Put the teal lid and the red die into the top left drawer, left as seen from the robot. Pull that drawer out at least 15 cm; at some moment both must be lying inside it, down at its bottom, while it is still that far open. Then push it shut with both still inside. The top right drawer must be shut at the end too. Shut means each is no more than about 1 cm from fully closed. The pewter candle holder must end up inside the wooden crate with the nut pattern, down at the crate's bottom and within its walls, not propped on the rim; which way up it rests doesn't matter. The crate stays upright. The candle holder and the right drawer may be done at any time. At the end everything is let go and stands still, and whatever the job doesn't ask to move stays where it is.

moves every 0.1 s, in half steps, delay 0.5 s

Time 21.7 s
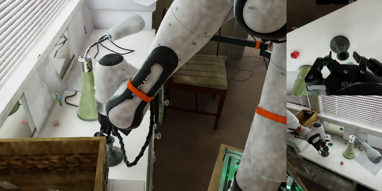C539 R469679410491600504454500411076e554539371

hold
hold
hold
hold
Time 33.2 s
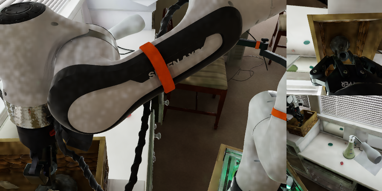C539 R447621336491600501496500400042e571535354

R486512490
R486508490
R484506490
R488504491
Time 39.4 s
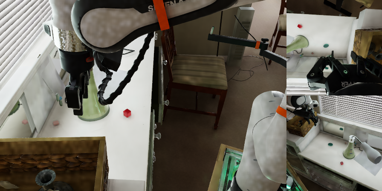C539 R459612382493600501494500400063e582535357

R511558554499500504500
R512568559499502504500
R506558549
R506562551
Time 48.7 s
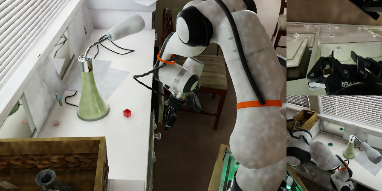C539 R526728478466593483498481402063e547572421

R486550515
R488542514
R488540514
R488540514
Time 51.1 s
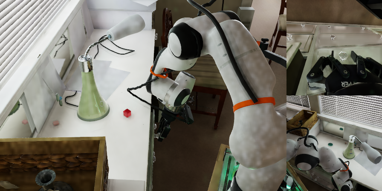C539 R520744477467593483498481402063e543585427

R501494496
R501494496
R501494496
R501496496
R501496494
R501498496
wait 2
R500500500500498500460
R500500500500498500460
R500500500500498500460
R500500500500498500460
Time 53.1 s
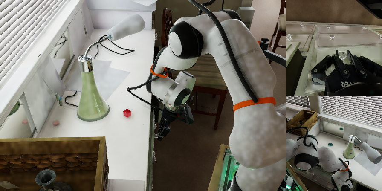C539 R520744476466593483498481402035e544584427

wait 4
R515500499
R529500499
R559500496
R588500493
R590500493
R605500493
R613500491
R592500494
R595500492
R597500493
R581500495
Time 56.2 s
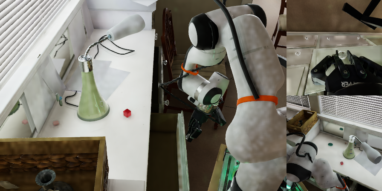C539 R556744473466593483498481402035e559581431

R518502500
R516502500
R516502500
R516502500
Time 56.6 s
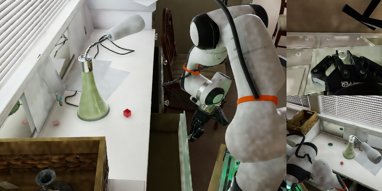C539 R558744473466593483498481402035e560581431

R516502500500500498529
R515502499500500498529
R512502501500500498529
R504502499500498500521
R497502497500498500512
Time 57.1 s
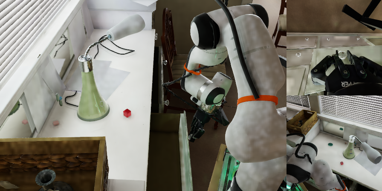C539 R558744473466593483498481402035e561581431

R492502498
R490502498
R490502498
R492502498
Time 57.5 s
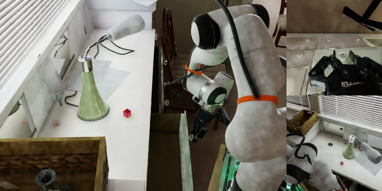C539 R561743473467593483498481402056e561581431

hold
hold
hold
hold
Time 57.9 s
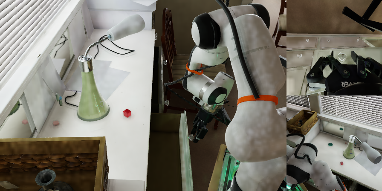C539 R561744473467593483498481402064e562581431

R515458506
R530416514
R514378503501506496500
R486350488501514494500
R448344462500520492500
R420350441500522490500
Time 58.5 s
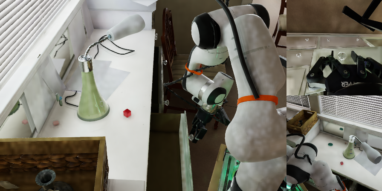C539 R560743473467593483499481402064e561580431

R411358428501522486500
R413366425504522484500
R419368426504524484500
R425368430505524487500
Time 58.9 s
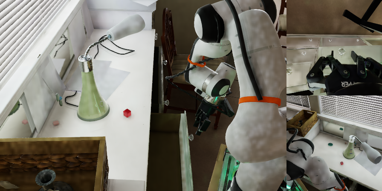C539 R563731476470594486496484401064e561571425

R426368432505526487500
R428366435505526487500
R420370439507528489500
R413376443507528489500
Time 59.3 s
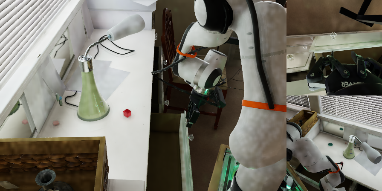C539 R549712469475596489486486402064e557555409

R412398458508530494500
R415420471505532495500
R420440482503532497500
R419460494501534496500
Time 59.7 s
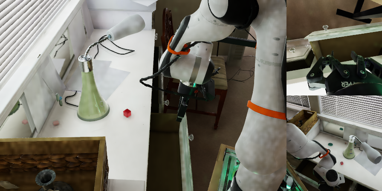C539 R537695461484599494476490403064e560543391

R416472506499534498500
R411480517499536498500
R409488527499536496500
R407496533499534494500
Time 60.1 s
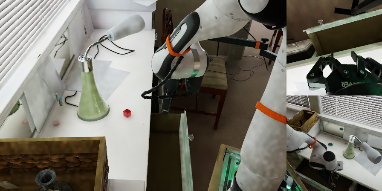C539 R522680456489599500464496407064e567538378

R411504536498532493500
R433508531498526493500
R443510529498522493500
R452508527498520493500
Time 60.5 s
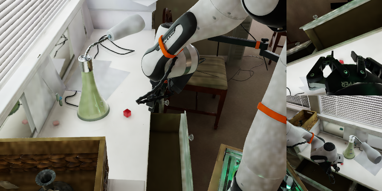C539 R509675455488599504450497413064e566537377

R457506524498518493500
R459504523495518495500
R466504520495516495500
R471504518495514495500
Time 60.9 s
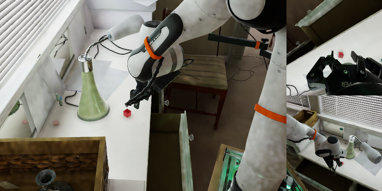C539 R497674458489599507439499420064e560539379

R476504515497512495500
R476504513497510495500
R477504511497510495500
R479504511497510495500
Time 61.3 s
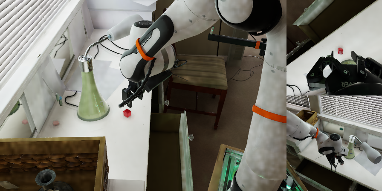C539 R491675460490599508434499425064e556541381

R485504511497510495500
R491506510497508495500
R496506509495506495500
R496504507495506495500
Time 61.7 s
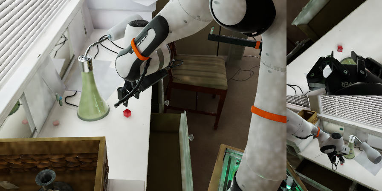C539 R487675461490599508431499427064e553542382

R496504507495504495500
R499504506497504495500
R498504508497504495500
R499504506
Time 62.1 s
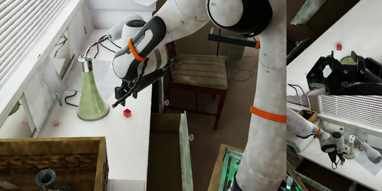C539 R485675462491599509430499429064e552542382

R501502504
hold
hold
hold
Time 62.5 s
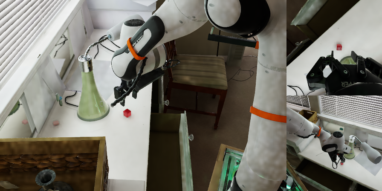C539 R485675462492599507429499430064e551542383

hold
R501498496
R499498496
R499498496
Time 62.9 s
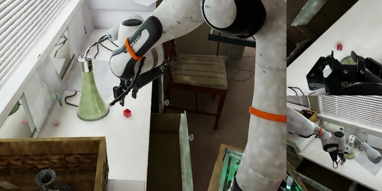C539 R485675463493600507428500430064e550543384

hold
hold
hold
hold
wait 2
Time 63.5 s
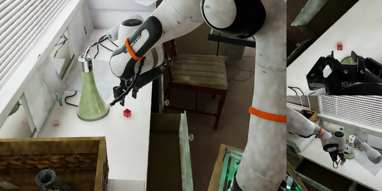C539 R485675463494600507428500430064e550543384

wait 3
R500520502
R499544504500502500500
R496564507
R491578512
R488570514
R486564515
R484554517
R483546518503500505500
R485542519503498505500
R485536519503498505500
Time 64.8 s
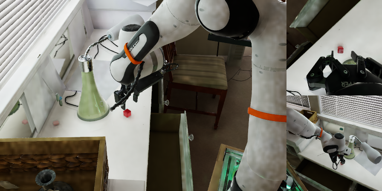C539 R486681462495600506427501431064e547545385

R485534519501498504500
R485532519501498506500
R485534521501496506500
R486534521501496504500
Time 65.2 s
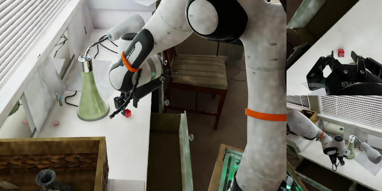C539 R485688462496600507427501432064e543547387

R489530520
R487524517
R485518517503498505500
R487516517503498505500
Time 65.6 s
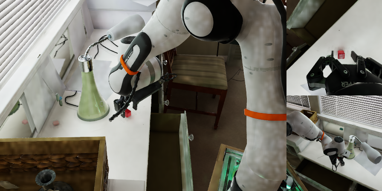C539 R485691462495600507426501432064e541549389

R488514516501498504500
R488516516
R490514514
R493512511
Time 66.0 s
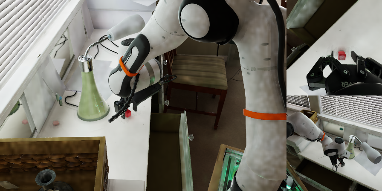C539 R485693462496600506427501432064e540550390

R497508505
hold
hold
R500496498
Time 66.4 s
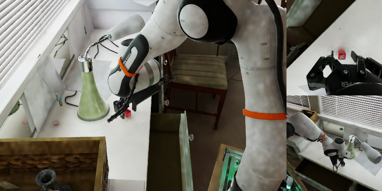C539 R484693463494600507427501432064e540551390

R500494498
R502496499
R502496499
R503496497
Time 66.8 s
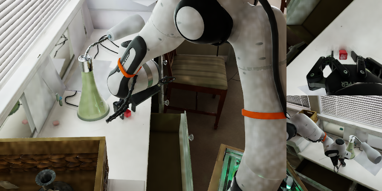C539 R483695465494600507427500431064e538552392

R503496497
R503496497
R503496497
R503496497
R503496497
R503496497
R503496497
R503498497
R503500497
R505500497
R503500497500500500460
R503500497500500500460
R502500499500500500460
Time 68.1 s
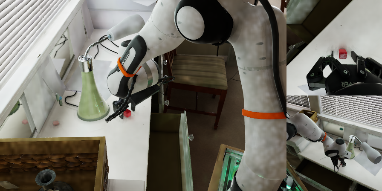C539 R483695465493600507427500431064e539552392

R500500500500500500460
R500500502500500500460
R500500502500500500468
R500500502500500500474
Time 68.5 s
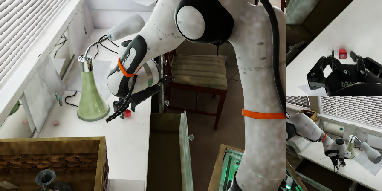C539 R483695465494600507427500431056e539552392

R500500502500500500474
R500500502500500500474
hold
hold
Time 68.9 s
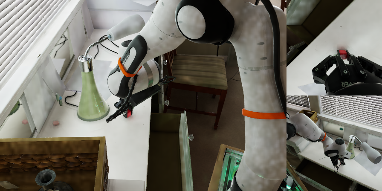C539 R483694464494600507427500432026e539552391

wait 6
R512458495
R525416490
R552412474501494496490
R575424455501488494490
R585450439500486490490
R591478430501484488490
R591494430501484488490
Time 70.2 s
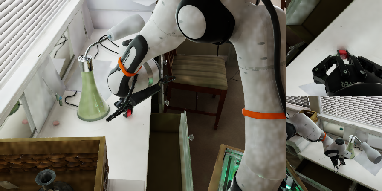C539 R484693465493600507427500432026e540550391

R589500431501484488490
R562500449502488492490
R560498451501488494490
R563498452504486493490
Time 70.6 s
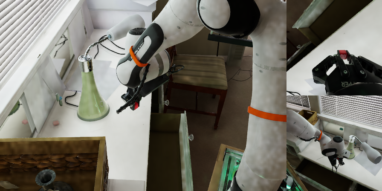C539 R493682462496600507431502428026e550544385

R575502448504484491490
R555500460503488495490
R551510459505490497490
R553524462505488495490
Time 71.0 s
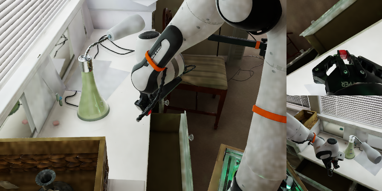C539 R505683454501600506437505423026e558540381

R561536462506486493490
R551558467505492497490
R538574479
R526588488
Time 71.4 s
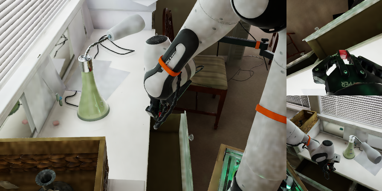C539 R515684447506600506444508418026e563538378

R517602498
R511610505
R506616510
R500588510
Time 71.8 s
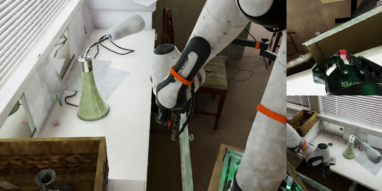C539 R524690441509599507450510414026e564538378

R495588513
R492592517
R492602517
R492584515
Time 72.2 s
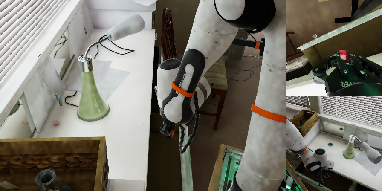C539 R527702439508599508450511414026e556542385

R493586513
R491586512
R489590512
R489596510
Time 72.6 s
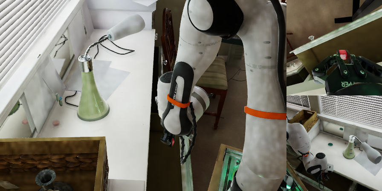C539 R528713439509599508450511414026e545549393

R488600507
R488602507
R488598507
R488590507
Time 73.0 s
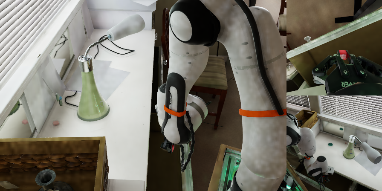C539 R529724439509599508451511414026e537558400

R488580505
R488558505501504502490
R489550503501504502490
R489542503503506505490
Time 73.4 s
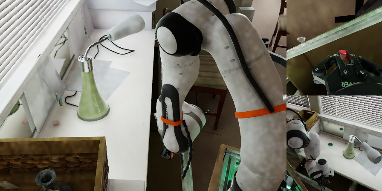C539 R529735440510599508452512413026e530568406

R489538503503506505490
R490538500501506504490
R490538500501504504490
R490538500501504504490
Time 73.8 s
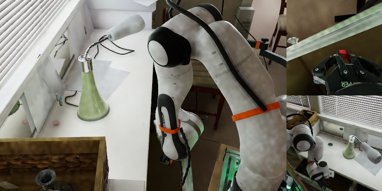C539 R529744440510599508452512413026e526577410

R492538500501504504490
R492532500501506504490
R492526500501506504490
R492520500501506504490
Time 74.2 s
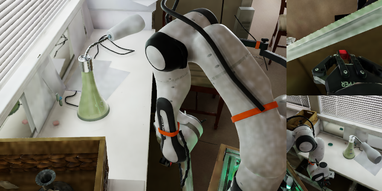C539 R529747440510599508452512413026e524581411

R490518498501506504490
R490516498501504504490
R493514496
R497512497
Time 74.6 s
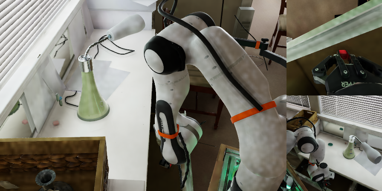C539 R529750440510599508452512413026e524584412

R498506500
hold
hold
hold
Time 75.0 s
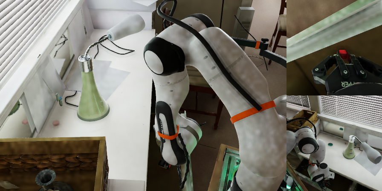C539 R528751440509599508451512414026e523585413

hold
hold
hold
hold
